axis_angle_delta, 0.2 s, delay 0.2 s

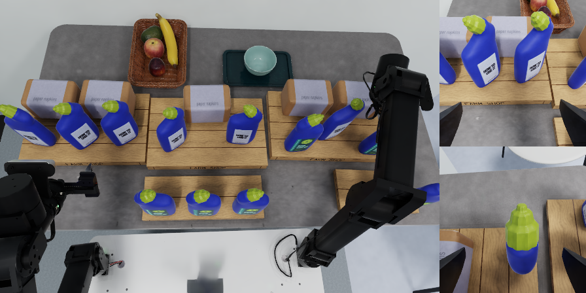R 340 -525 244, 3 -66 -75, -100 5 -7, 87. L 197 300 293, 78 -1 -62, -1 -100 -1, 87. Camera -7 8 932, 37 -7 -93, -4 -100 6

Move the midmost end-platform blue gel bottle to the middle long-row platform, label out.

right position: 3.8 9.5 2.8; rotation: 0.30 0.17 0.94 16.1; gripper: 8.8
left position: 0.0 0.0 0.0; rotation: -0.19 0.91 -0.36 0.1; gripper: 8.8
